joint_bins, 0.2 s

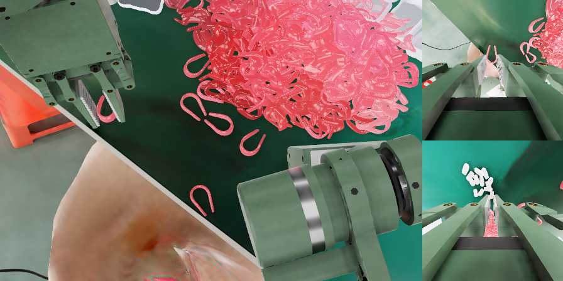R joints 152 -119 37 38 31 -77 12, 539 14 20, 25 23 -94, -68 74 0, 6. L joints -115 -113 113 -100 3 128 -78, 428 222 65, 0 -15 -99, 76 -65 10, 20. Camera 281 -43 762, 26 21 -94, 62 -78 0

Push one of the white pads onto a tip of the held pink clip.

128 128 128 129 128 128 128 1 129 134 118 120 101 121 160 43
